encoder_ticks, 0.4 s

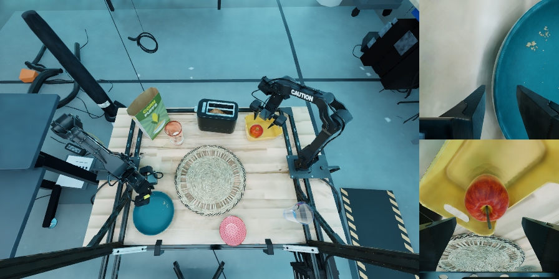R joints -57 97 73 -71 -17 -106, 211 -261 127, -23 19 -95, -64 -76 1, 80. L joints -38 56 21 -33 4 -48, -127 304 53, -24 -28 -93, -95 -13 28, 25. Camera -264 18 933, 42 0 -91, -1 -100 -1
1401,3149,2883,1244,1859,840,80,1620,2687,2291,1668,2090,1499,25

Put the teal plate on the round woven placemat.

1401,3150,2883,1243,1859,840,80,1618,2740,2256,1755,2090,1500,0
